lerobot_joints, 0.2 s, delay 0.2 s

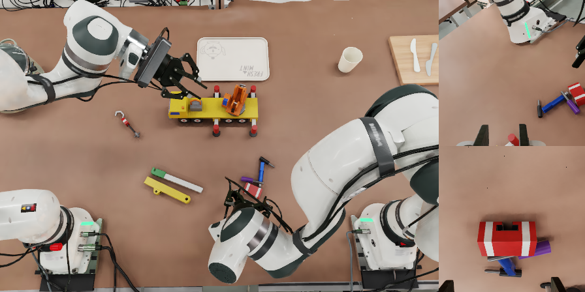R joints 53 31 45 -125 -59 100 -20, 99 -90 75, 65 -30 -70, 40 91 -1, 84. L joints 6 -8 -39 -132 -72 115 145, 340 70 330, -30 -79 -54, -75 54 -38, 30. Camera -86 10 1033, 35 1 -94, -1 -100 -1
{"right_j1.pos": 52.9, "right_j2.pos": 30.8, "right_j3.pos": 44.9, "right_j4.pos": -125.2, "right_j5.pos": -59.1, "right_j6.pos": 100.1, "right_j7.pos": -19.9, "right_grip.pos": 94, "left_j1.pos": 6.2, "left_j2.pos": -7.9, "left_j3.pos": -39.3, "left_j4.pos": -132.1, "left_j5.pos": -72.0, "left_j6.pos": 115.1, "left_j7.pos": 145.0, "left_grip.pos": 34}

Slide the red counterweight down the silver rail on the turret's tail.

{"right_j1.pos": 52.5, "right_j2.pos": 32.7, "right_j3.pos": 45.4, "right_j4.pos": -124.4, "right_j5.pos": -59.9, "right_j6.pos": 99.8, "right_j7.pos": -19.0, "right_grip.pos": 94, "left_j1.pos": 6.2, "left_j2.pos": -7.9, "left_j3.pos": -39.3, "left_j4.pos": -132.1, "left_j5.pos": -72.0, "left_j6.pos": 115.1, "left_j7.pos": 145.0, "left_grip.pos": 34}
